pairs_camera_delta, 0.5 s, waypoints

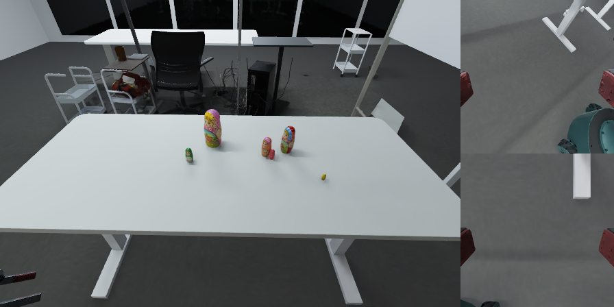R 414 534 688, 2 41 91, 100 -1 -2, 86. L -477 318 525, 66 15 73, 72 15 -68, 86. Base. Head 0 40. Camera 612, 0 -77 -64

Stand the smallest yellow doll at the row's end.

R: position x=+10 y=-8 z=-6 rotation rx=+1.8 ry=+0.9 rz=-0.1 | L: position x=+30 y=-115 z=-123 rotation rx=+26.3 ry=+19.1 rz=+9.6 | base forward=+0 left=+0 turn_left=+0.0
